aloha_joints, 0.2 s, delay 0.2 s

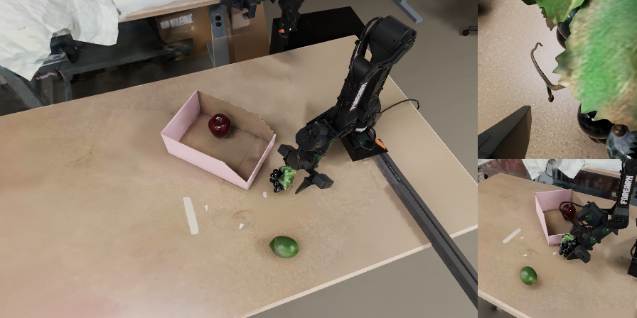R joints 17 99 8 42 -8 4, 253 102 45, 58 32 -75, 33 -93 -14, 51. Camera 535 447 878, -16 -50 -85, -95 31 0
[0.291, 1.724, 0.135, 0.737, -0.144, 0.063, 0.63]

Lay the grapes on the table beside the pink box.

[0.297, 1.663, 0.100, 0.672, -0.144, 0.069, 0.65]
